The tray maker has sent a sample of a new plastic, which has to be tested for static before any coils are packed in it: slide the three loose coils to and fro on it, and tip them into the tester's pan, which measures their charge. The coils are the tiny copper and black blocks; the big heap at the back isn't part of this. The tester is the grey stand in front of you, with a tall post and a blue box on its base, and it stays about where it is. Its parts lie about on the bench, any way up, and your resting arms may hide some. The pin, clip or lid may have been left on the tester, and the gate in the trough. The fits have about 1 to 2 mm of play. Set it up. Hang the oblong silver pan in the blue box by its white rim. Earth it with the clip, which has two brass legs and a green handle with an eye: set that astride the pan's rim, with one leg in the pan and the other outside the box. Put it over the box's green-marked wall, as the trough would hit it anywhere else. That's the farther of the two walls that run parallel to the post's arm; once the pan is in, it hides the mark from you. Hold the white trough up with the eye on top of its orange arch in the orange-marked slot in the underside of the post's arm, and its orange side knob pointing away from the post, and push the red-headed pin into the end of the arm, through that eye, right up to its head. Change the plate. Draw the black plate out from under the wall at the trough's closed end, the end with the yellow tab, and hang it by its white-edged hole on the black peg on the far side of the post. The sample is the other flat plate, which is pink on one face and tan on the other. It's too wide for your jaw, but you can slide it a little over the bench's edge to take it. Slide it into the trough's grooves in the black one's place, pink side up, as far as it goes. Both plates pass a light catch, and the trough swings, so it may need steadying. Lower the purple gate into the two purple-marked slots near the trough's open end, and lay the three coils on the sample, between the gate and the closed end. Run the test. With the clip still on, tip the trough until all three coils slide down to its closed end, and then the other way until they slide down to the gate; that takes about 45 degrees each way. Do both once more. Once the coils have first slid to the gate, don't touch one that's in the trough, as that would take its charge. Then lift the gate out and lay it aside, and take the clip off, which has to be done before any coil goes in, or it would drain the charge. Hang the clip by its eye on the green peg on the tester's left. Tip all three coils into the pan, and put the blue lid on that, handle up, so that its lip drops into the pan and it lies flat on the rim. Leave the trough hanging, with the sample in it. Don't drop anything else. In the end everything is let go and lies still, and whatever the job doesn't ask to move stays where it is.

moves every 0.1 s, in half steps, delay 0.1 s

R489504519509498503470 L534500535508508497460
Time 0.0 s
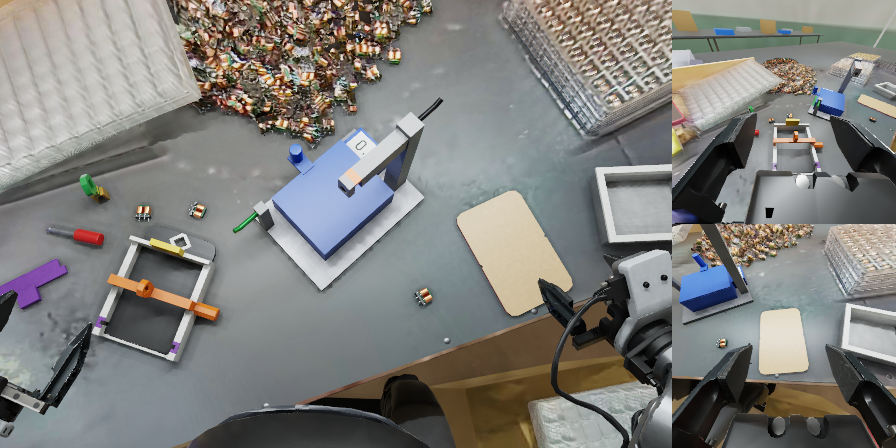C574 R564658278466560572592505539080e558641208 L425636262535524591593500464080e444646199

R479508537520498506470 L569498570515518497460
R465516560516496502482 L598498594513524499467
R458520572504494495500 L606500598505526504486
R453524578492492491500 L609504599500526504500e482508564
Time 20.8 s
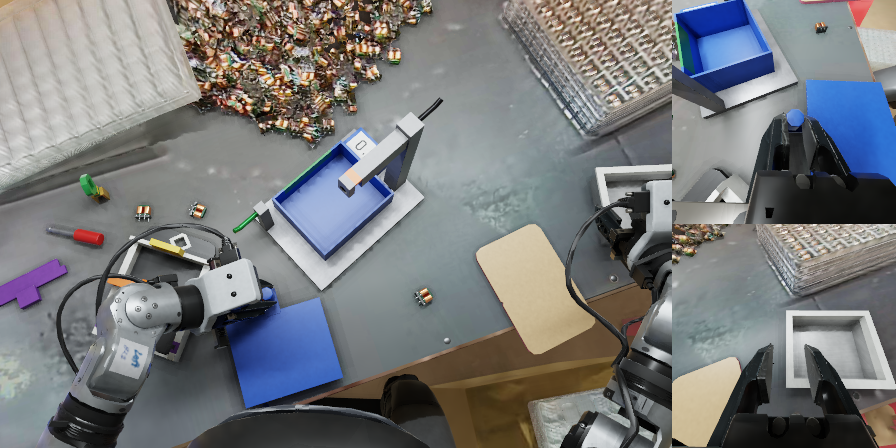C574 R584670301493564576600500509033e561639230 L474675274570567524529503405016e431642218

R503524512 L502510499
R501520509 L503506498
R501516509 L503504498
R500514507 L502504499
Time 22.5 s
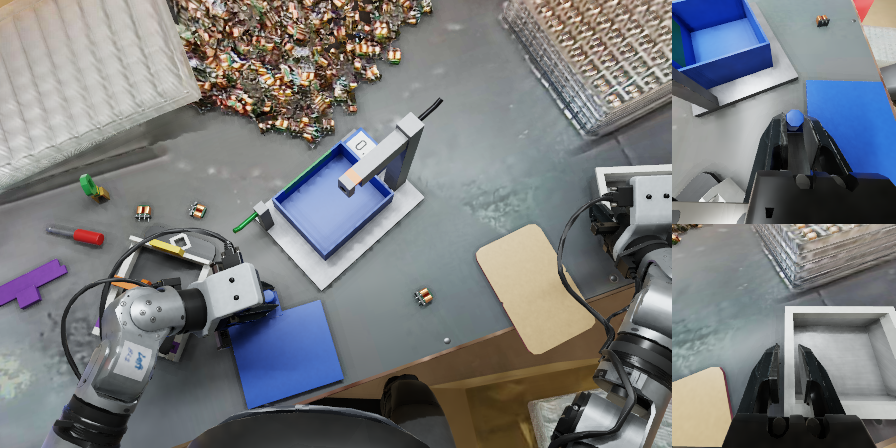C574 R584677305494565576600500509014e560639234 L475678274570567524529504404025e432643217

R500500500500500500492
R500500500500500500492
R500500500500500500492
R500482500 L490482495
R499466498 L481464493
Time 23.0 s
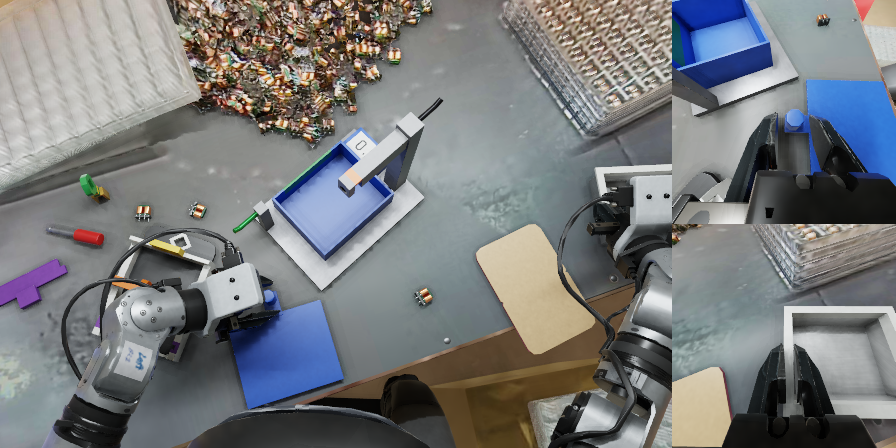C574 R584677305494565576600500508009e560639234 L474678274570567524530504405033e431642217

R500450500 L473450491
R504440502 L474444493
R507456503 L482462495
R506474501 L493478497
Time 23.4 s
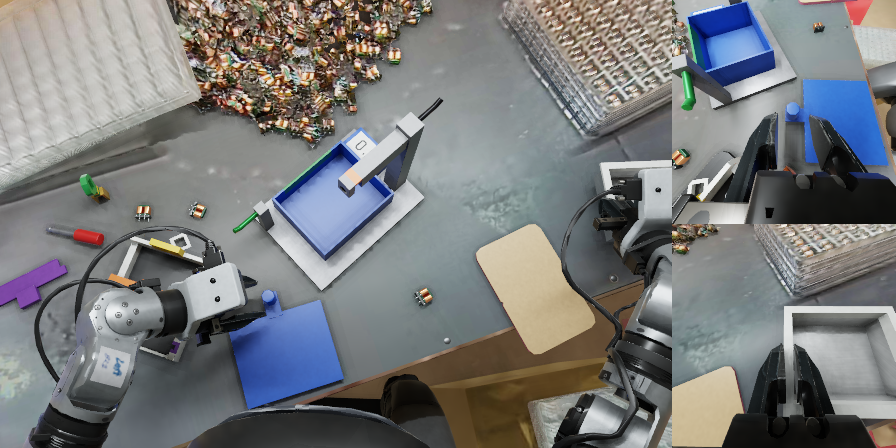C574 R584671304494566575600500508009e560638234 L470671273569568525530505405033e429640216

R504488502 L499492498
R507488503 L499496498
R507488503
R507488503
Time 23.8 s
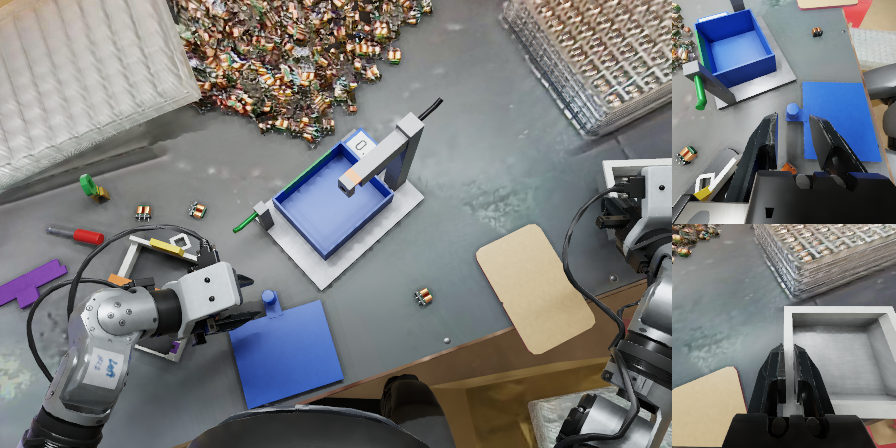C574 R584670304494566575600501508009e561638234 L470670273570567525530505405033e428639215

R507488503
R507488503
R507488503
R507488503
R504490502
R502492503
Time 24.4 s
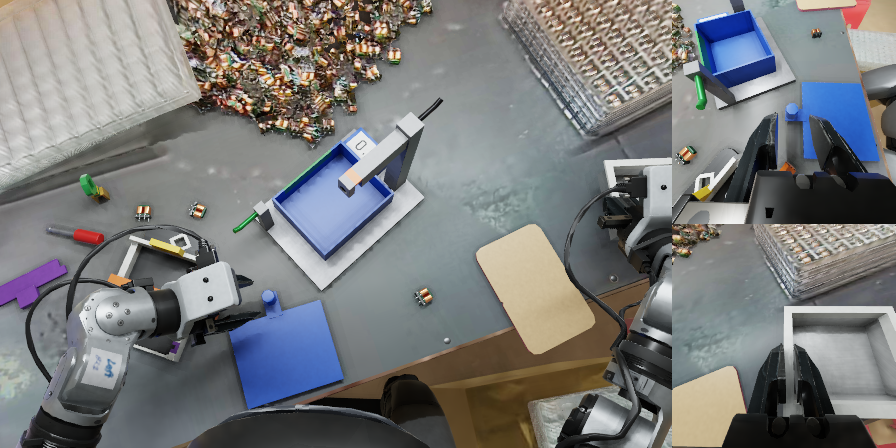C574 R584669304494566575600500508009e561638234 L470669273570567525530504405033e428639215

R501494502
R503496501
R503496501
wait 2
R467486467500482500492 L492494498
R430472436501462502492 L485486495
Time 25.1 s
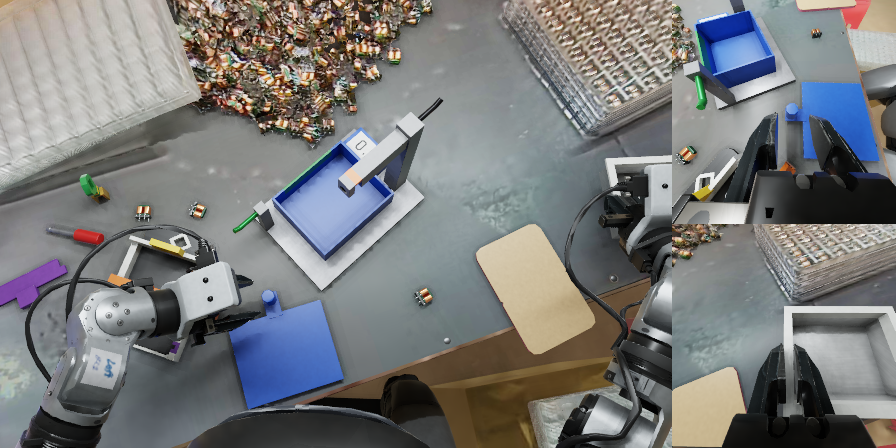C574 R584669304493565575600500509009e561638232 L469669273570567525530504405033e428639215

R403460415503448501492 L480480494
R390452418504444502492 L481476496
R392452417504446502492 L479476497
R394454413503446501492 L479476497501500497500
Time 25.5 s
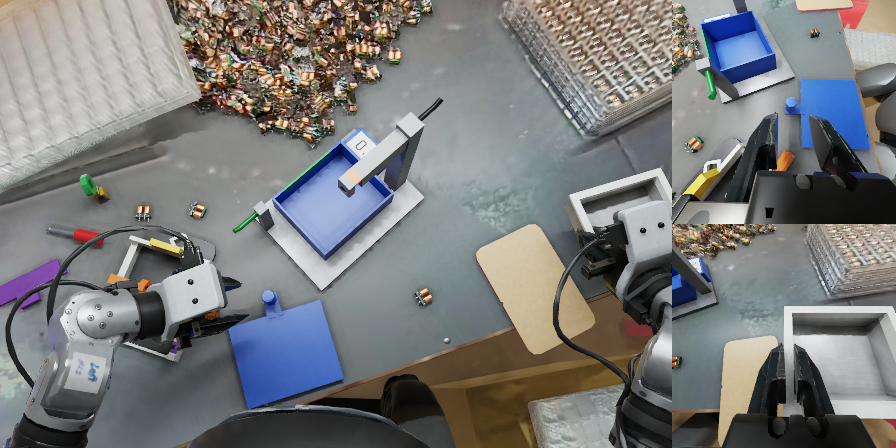C574 R570663289472565570593500537009e563639218 L466666271570567524530504405033e426637214

R390460418501452502492 L478476500501498494500
R388462425503458501492 L479476504503496493500
R377474446502470503492 L475480509505494492500
R367486459500480504492 L474482512503494491500
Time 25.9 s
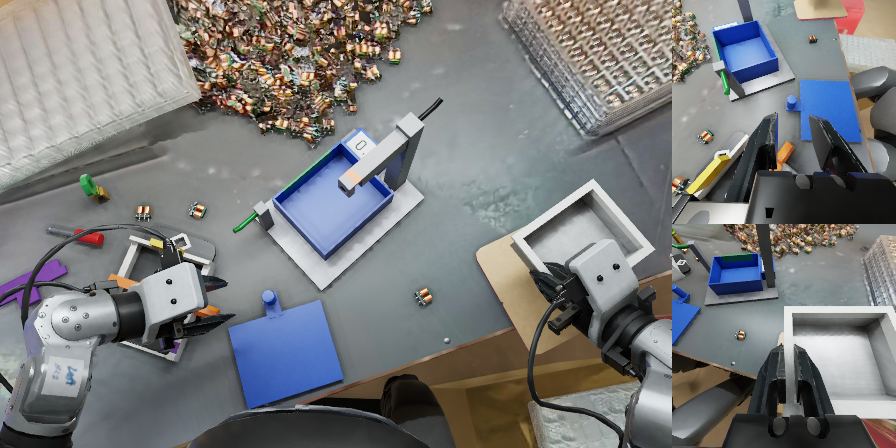C574 R551656276454565561579499562009e563638209 L463663271572565525531503405033e426636212

R363494472498490504492 L474482515504494488500
R365498475496494500492 L475482513506492487500
R361500473494494502492e590416559 L475482516506492487500
R342498457490490506492 L475484516506492487500
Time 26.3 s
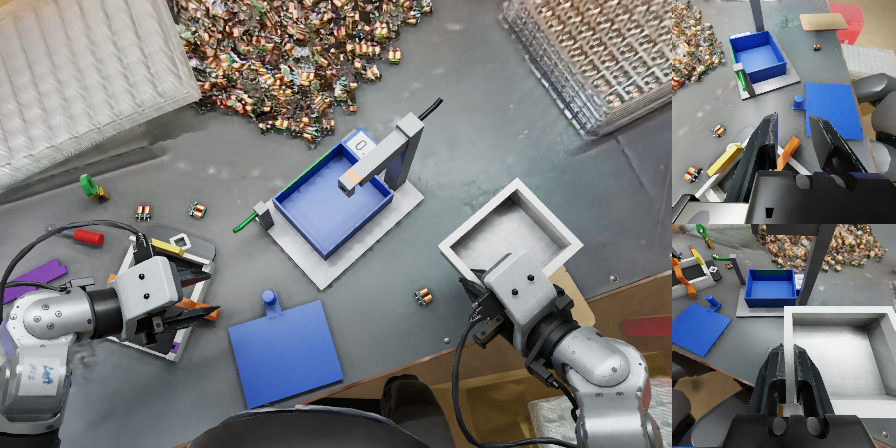C574 R531654274451564559573494568009e564637212 L458660273575560529534504406033e426636212

R333498469487492513492 L476484518505492485500
R342508480483494511492 L476484518505492485500
R378532521482496502492 L476482518506492487500e493492504
R408548557485500495492 L476482518506492487500e492490503
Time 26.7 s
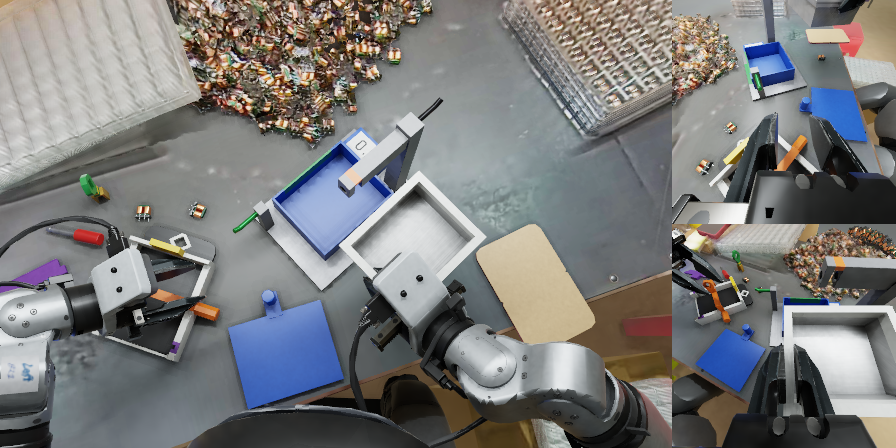C574 R503650274443560556569498572009e564635233 L454658275578553534538503408033e426637212

R424550589488506493492 L476482518507492486500
R429544605494508494492 L474482519506490484500
R441536593495506496492 L474482519506492484500
R452530576496506498492 L476482518505492485500
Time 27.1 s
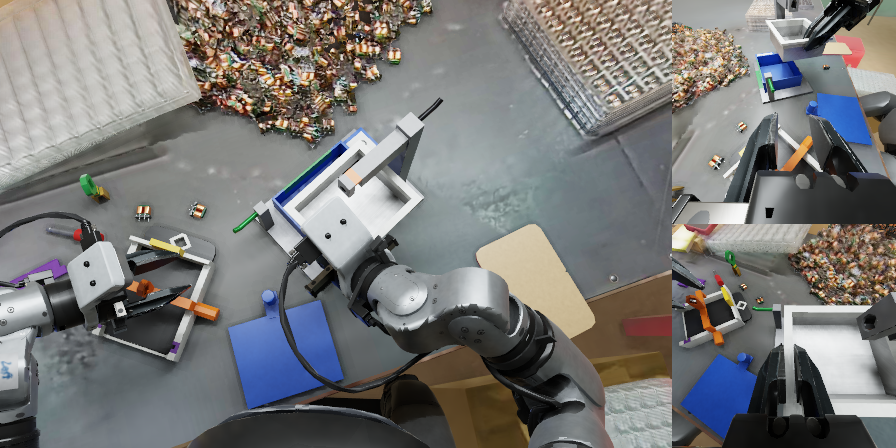C574 R489656288445564554569499572009e550637247 L450655278580546539542503409033e425636213

R473528543 L479484516506492487500e492492505
R484526520 L481486512505494490500e491488504
R494522506 L487490509505496492500
R495518503 L491494508503496493500
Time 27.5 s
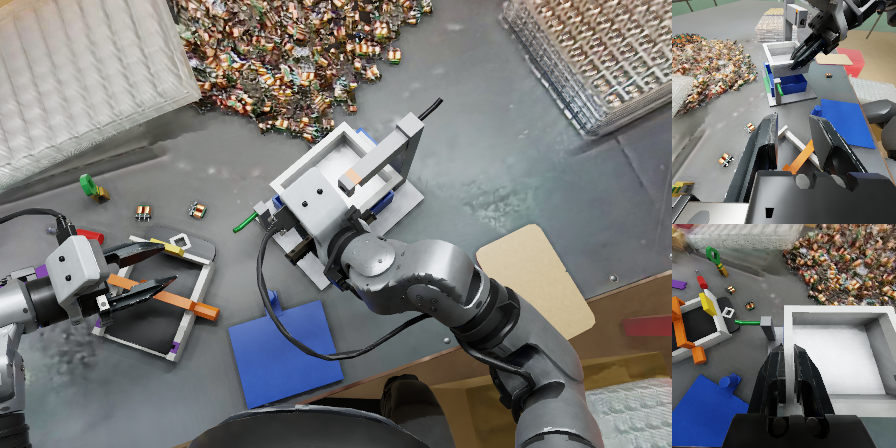C574 R485661295447566554571499571009e545636251 L447653280581540542545503411033e424635214

R495510503 L494494506
R492502503 L496496505
R493498504 L498496504
R494498502 L498496504
